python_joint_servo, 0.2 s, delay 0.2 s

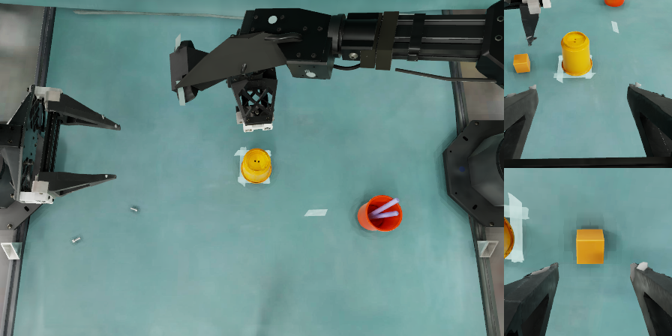R joints -14 29 -9 0 70 -20, 118 -3 80, 1 1 -100, 100 9 1, 50. L joints -1 -55 77 3 -2 -3, 0 207 190, -2 -94 -35, -100 2 -1, 66. Camera -132 6 668, 21 -1 -98, -1 -100 1
right.servo_j([-0.245, 0.500, -0.153, -0.002, 1.216, -0.349])
right.gripper.move(0.050)
left.servo_j([-0.015, -0.966, 1.346, 0.058, -0.042, -0.049])
left.gripper.move(0.066)

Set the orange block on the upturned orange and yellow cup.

right.servo_j([-0.240, 0.549, -0.108, -0.002, 1.128, -0.344])
left.gripper.move(0.067)
